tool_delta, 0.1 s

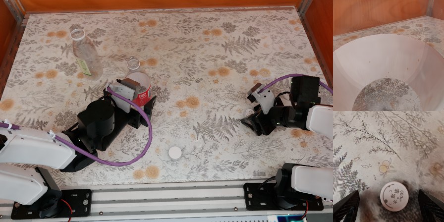R 258 694 378, -43 78 46, 74 2 67, 65. L -80 586 390, 46 22 86, 88 2 -47, 91. Camera 708, -1 87 49, 100 1 0

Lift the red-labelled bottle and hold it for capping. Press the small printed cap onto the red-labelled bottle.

R507506500499501499501 L509498499500505498500
